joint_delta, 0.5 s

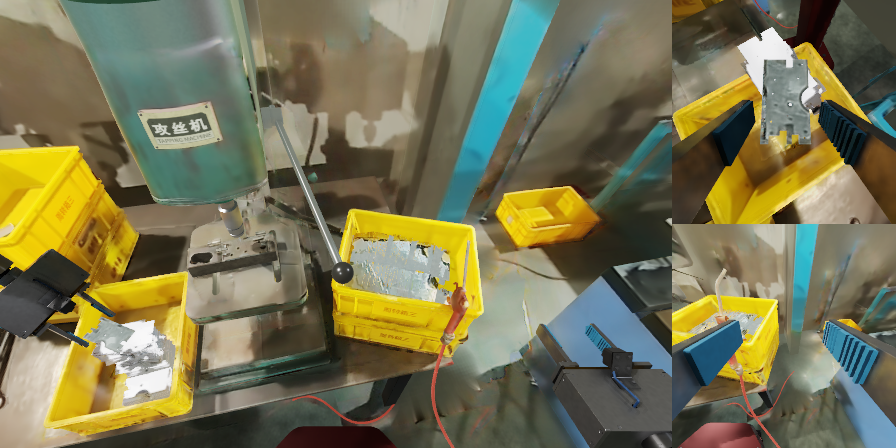R joints 47 -94 81 124 -34 -12 -153, 270 -387 363, 94 1 -33, 1 -100 -1, 74. L joints -125 -52 109 -48 -71 100 122, 338 502 241, -19 -52 -83, -94 34 0, 59. Torso joints 333. Base. Camera 58 1 882, 66 0 -75, 0 -100 0

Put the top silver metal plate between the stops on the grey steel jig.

L497495503515504493510499 B500500500
